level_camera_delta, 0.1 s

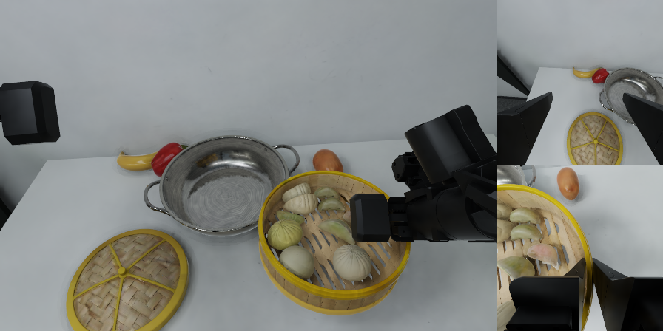R 199 411 274, -7 85 52, 100 9 0, 5. L -314 214 312, -6 65 76, 100 1 7, 86. Camera 549, -5 70 71, 100 8 0

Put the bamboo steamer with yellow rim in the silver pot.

R499497501501500501495
